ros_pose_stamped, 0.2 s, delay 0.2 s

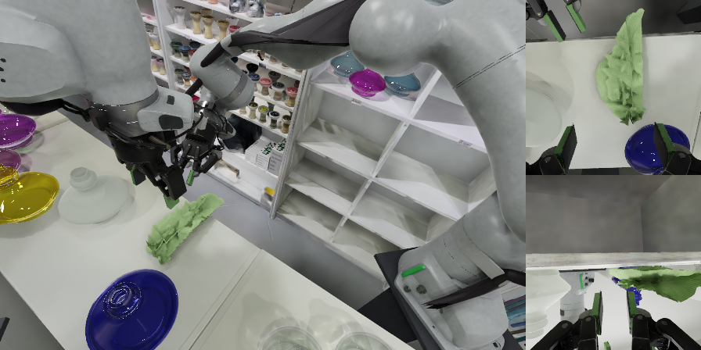R 340 70 46, -82 39 -42, -44 -90 2, 30. L 214 105 151, 0 0 -100, -72 -70 0, 88. Camera -112 2 538, 65 -21 -72, -20 -97 10
right_pose: {position: {x: 0.3401, y: 0.0696, z: 0.0464}, orientation: {x: -0.821, y: 0.196, z: 0.524, w: 0.113}}
right_gripper: {position: 0.0301}
left_pose: {position: {x: 0.2139, y: 0.1049, z: 0.1508}, orientation: {x: 0.922, y: -0.388, z: 0.002, w: 0.002}}
left_gripper: {position: 0.0876}

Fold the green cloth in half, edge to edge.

right_pose: {position: {x: 0.3437, y: 0.0671, z: 0.0748}, orientation: {x: -0.817, y: 0.192, z: 0.530, w: 0.122}}
right_gripper: {position: 0.0298}
left_pose: {position: {x: 0.2140, y: 0.1040, z: 0.1505}, orientation: {x: 0.922, y: -0.388, z: -0.002, w: 0.002}}
left_gripper: {position: 0.0871}
